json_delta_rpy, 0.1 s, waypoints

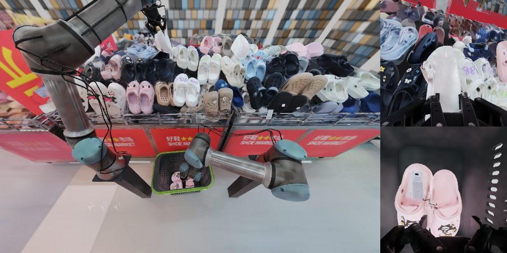R 69 69 178, -11 6 -99, -99 -13 10, 88. L 701 198 1292, 55 -15 -82, 5 -97 22, 35. Camera -263 0 1399, 68 0 -73, 0 -100 0

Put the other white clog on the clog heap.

{"right": {"position": {"x": -0.3, "y": -1.1, "z": -0.5}, "rotation": {"roll": -0.1, "pitch": -0.1, "yaw": 0.0}}, "left": {"position": {"x": 0.1, "y": -0.1, "z": 0.0}, "rotation": {"roll": -0.2, "pitch": -0.2, "yaw": 0.0}, "grip": 0.00}}
